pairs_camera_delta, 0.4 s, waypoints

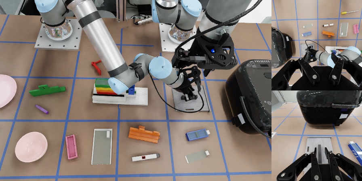R 280 13 863, 63 34 70, 5 88 -47, 34. L 180 -52 570, -6 53 85, -100 -2 -5, 87. Camera 823, 7 -47 -88

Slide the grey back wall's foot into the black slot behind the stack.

R: position x=+29 y=+19 z=+43 rotation rx=+0.0 ry=+0.0 rz=+0.1 grip=+1
